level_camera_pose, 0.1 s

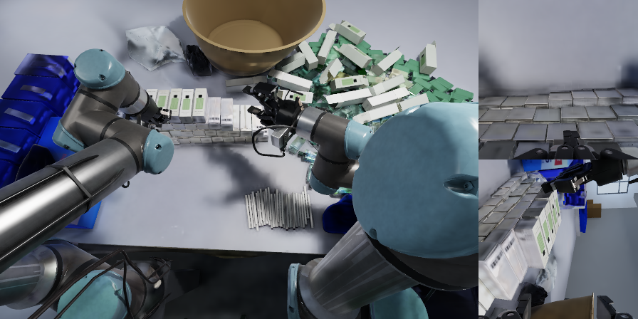R 18 511 423, -75 27 61, -20 -96 17, 67. L -265 602 409, 0 96 27, -100 0 0, 0. Camera 750, -2 91 42, 100 2 0
R505628356425527561480404517067 L434650352500596527400500500000

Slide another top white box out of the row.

R505628356425527561480404518068 L433653356500596526400500500000
